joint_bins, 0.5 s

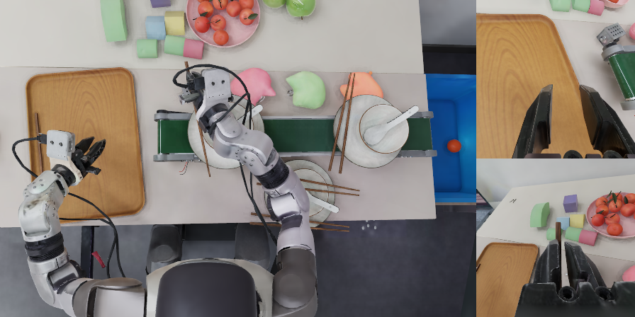R joints -61 -15 24 4 73 43 -39, 412 40 213, 80 44 -41, 33 -89 -32, 5. L joints -6 47 25 -11 -45 63 -27, 295 251 104, 71 -35 -61, -21 -93 29, 26. Camera 162 1 934, 12 -8 -99, 0 -100 8

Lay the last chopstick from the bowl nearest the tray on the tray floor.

153 134 129 111 107 90 146 0 123 104 128 94 112 133 141 79
